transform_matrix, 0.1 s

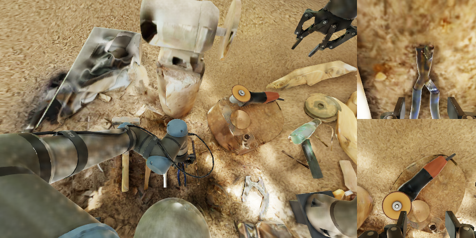R 530 -331 477, 0 0 -100, -64 -77 0, 52. L 253 72 16, -31 -8 -95, 0 -100 8, 55. Camera 166 129 796, 41 -8 -91, -9 -99 5
right matrix: 0.766 -0.642 -0.001 0.530 -0.642 -0.766 0.001 -0.331 -0.001 0.000 -1.000 0.477; gripper: 0.052
left matrix: 0.951 -0.002 -0.310 0.253 -0.028 -0.996 -0.080 0.072 -0.309 0.084 -0.947 0.016; gripper: 0.055

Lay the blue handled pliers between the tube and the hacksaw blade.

right matrix: 0.766 -0.643 0.001 0.530 -0.643 -0.766 0.002 -0.331 -0.001 -0.003 -1.000 0.477; gripper: 0.051
left matrix: 0.951 -0.002 -0.308 0.256 -0.028 -0.996 -0.081 0.072 -0.307 0.086 -0.948 0.025
